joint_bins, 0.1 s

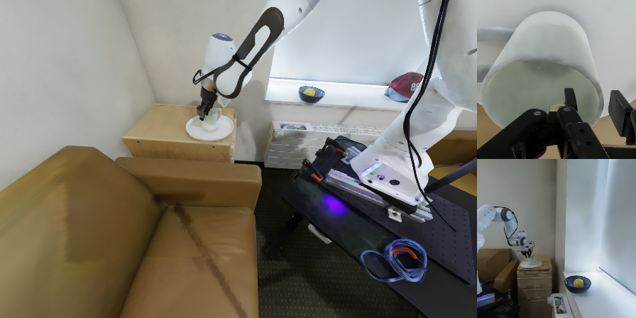R joints 21 46 3 -98 -7 164 1, 691 301 289, 32 13 -94, -44 90 -2, 35. Camera 95 635 674, 49 -50 -72, -67 -74 6

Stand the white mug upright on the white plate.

127 119 129 125 129 122 127 213
